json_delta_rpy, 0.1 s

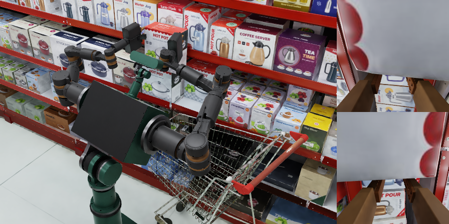R 721 129 449, 93 34 10, -10 -1 99, 23. L 689 359 448, 100 2 10, 10 1 -100, 26. Base. Head 0 30. Camera -731 -982 1237, 64 53 -56, 64 -77 0

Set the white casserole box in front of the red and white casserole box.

{"right": {"position": {"x": 0.8, "y": -6.0, "z": -0.4}}, "left": {"position": {"x": 0.5, "y": -6.0, "z": -0.1}, "grip": 0.34}}
